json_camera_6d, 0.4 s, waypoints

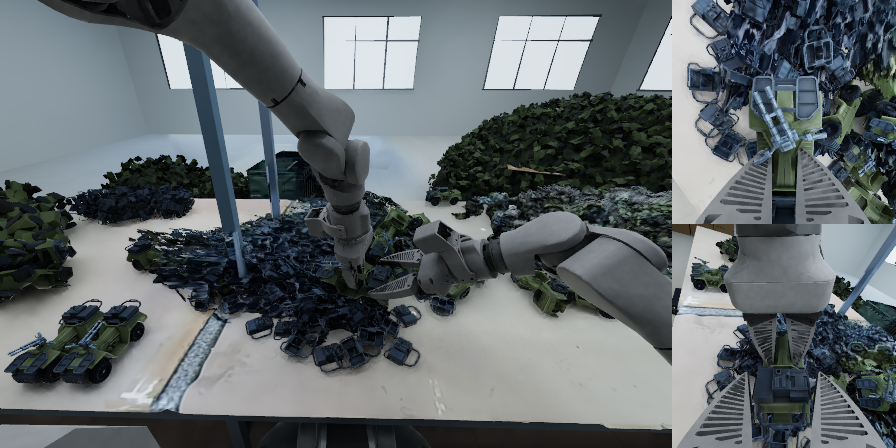R 104 123 626, -66 28 70, 40 -66 64, 85. L 52 137 672, 14 72 68, 41 -67 62, 29. Base. Camera 605, 0 -89 -46
{"right": {"position": [0.104, 0.123, 0.626], "rotation": [-0.639, -0.697, -0.324, 0.398, -0.661, 0.637], "gripper": 0.085}, "left": {"position": [0.052, 0.137, 0.672], "rotation": [-0.901, -0.193, 0.389, 0.411, -0.665, 0.623], "gripper": 0.029}, "base": [0.000, 0.000, 0.000]}

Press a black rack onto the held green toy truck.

{"right": {"position": [0.138, 0.102, 0.594], "rotation": [-0.638, -0.696, -0.330, 0.399, -0.665, 0.631], "gripper": 0.086}, "left": {"position": [0.026, 0.125, 0.671], "rotation": [-0.935, -0.088, 0.345, 0.316, -0.648, 0.693], "gripper": 0.000}, "base": [0.000, 0.000, 0.000]}
